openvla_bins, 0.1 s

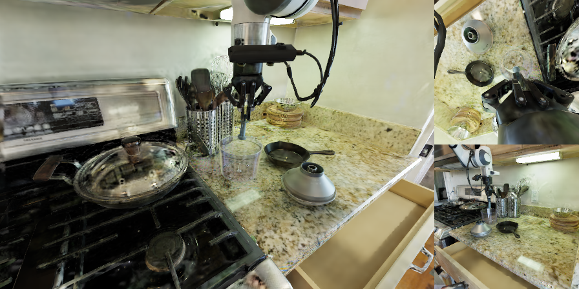R 81 -82 506, 2 89 46, -100 5 -5, 12. Camera 355, -1 -89 -46

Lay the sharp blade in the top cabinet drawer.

143 127 127 128 125 127 0
